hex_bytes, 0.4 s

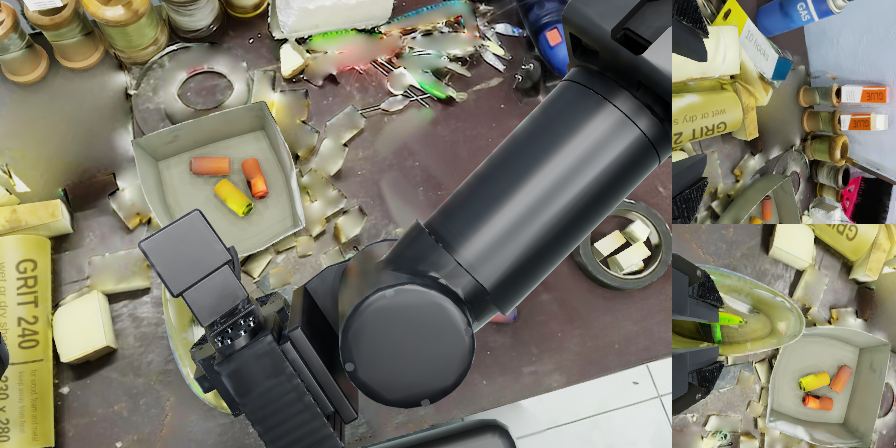R -98 652 104, -26 91 32, 82 3 57, 23. L -376 623 112, 0 57 82, 100 0 0, 82. Camera 767, 0 95 31, 100 0 0

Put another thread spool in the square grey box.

6A3A5B76E7C76C9A0B979800800800800800800000
